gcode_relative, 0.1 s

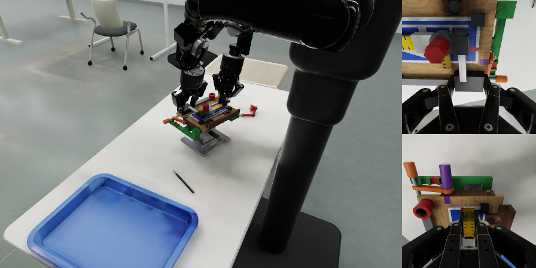R 310 4 161, 7 21 -97, -96 29 0, 17. L 403 103 157, 24 -10 -97, 29 96 -3, 50. Camera -76 807 677, 41 -69 -60, -86 -52 1

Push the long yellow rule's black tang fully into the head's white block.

T1 G91 G1 X0.8 Y1.3 Z0.5 A0.0 B0.0 C0.0 S0.0
T2 G91 G1 X0.2 Y0.6 Z0.0 A0.1 B0.0 C0.0 S37.8
